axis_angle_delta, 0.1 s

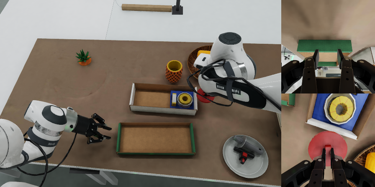R 527 -189 109, 0 0 -100, 95 31 0, 12. L 318 250 57, 4 -72 -69, 100 7 -1, 40. Camera -4 16 949, 52 10 -85, 10 -99 -6

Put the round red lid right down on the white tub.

right position: 0.0 0.0 0.0; rotation: -0.15 0.99 -0.06 0.1; gripper: 0.0
left position: -0.8 -0.2 0.1; rotation: 0.95 -0.31 0.02 0.4; gripper: 4.0
